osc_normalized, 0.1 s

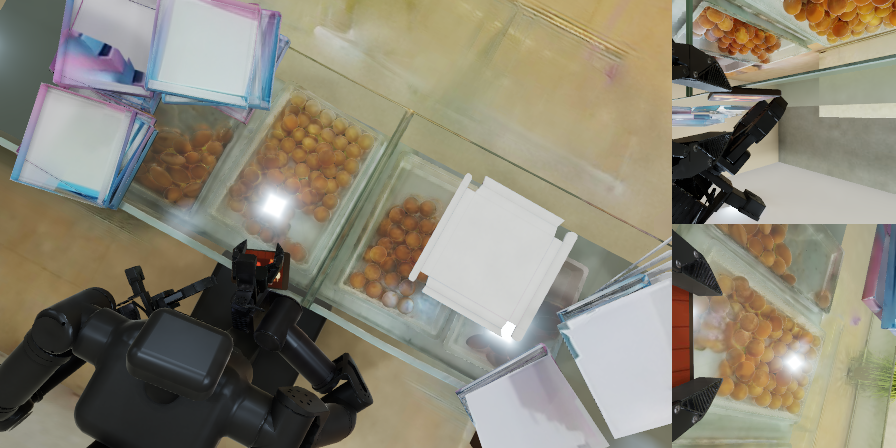R 270 32 9, 64 25 -73, 37 -93 0, 86. L 112 107 35, 79 -61 0, 0 -1 100, 45. Camera 363 -149 1325, 4 2 -100, 47 -88 0

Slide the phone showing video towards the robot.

[-0.009, -0.003, -0.001, 0.000, 0.000, 0.000, -0.65, 0.000, -0.014, -0.012, 0.000, 0.000, 0.000, 0.14]
